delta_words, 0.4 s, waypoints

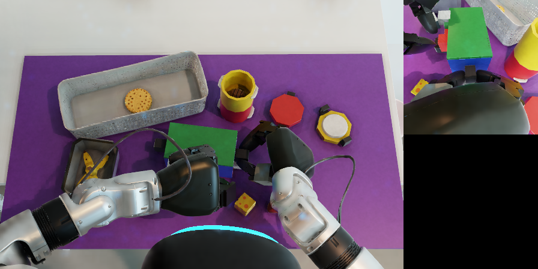R 59 818 286, -76 62 18, 22 -1 98, 15, tips -30 74 133, -27 95 125, -56 41 57. L -11 789 236, 10 87 49, 99 -3 -16, 24, tips 2 67 131, 4 98 134, 44 42 57. Camera 855, -1 93 37, 100 1 0

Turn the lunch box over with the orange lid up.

R right 0 close 15t500501500i500500500 L left 18 up 21 near 26 tipaway 9 cw 6 tipright 10 open 17t501497501i501503501m500500500
